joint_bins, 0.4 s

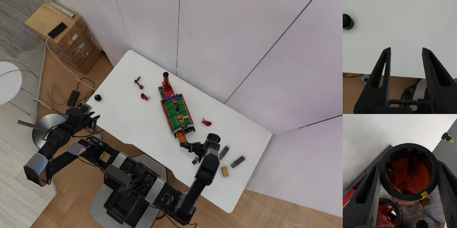R joints 7 138 -78 40 55 145, 326 -154 82, -20 80 -57, -51 41 76, 54. L joints 6 56 -44 36 -1 1, 182 342 268, 67 5 -74, 6 -100 -1, 34. Camera 165 -159 1323, 22 14 -97, 53 -85 0

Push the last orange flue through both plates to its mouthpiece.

132 130 122 127 129 134 33 128 128 128 128 128 128 93
